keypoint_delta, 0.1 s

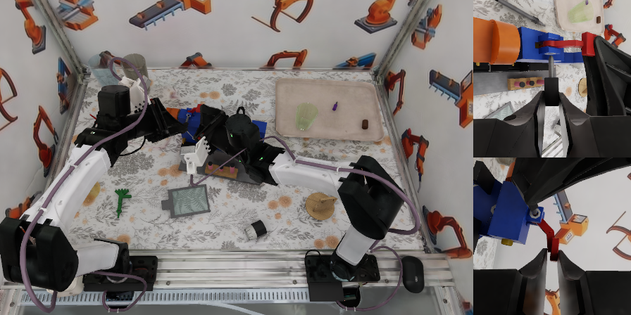R -75 699 534, -75 18 64, -19 -98 6, 11. L -137 719 495, 62 47 63, 69 -71 -15, 15. Camera 954, 2 87 49, 100 -2 0

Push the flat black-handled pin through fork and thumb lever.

R500500500498489501502511500 L500500501489511502510489498
